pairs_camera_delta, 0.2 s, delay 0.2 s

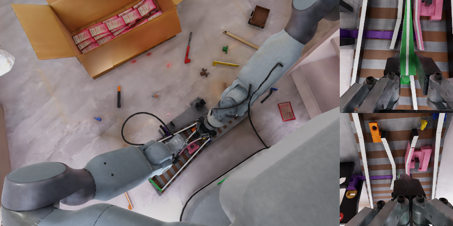R 101 104 1025, -40 50 77, 60 78 -20, 0. L 18 160 1022, 20 9 98, 63 75 -20, 18. Camera 1089, 0 -25 -97

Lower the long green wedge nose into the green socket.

R: position x=+0 y=+0 z=+0 rotation rx=+0.0 ry=+0.0 rz=+0.1 | L: position x=-1 y=+4 z=+12 grip=-18
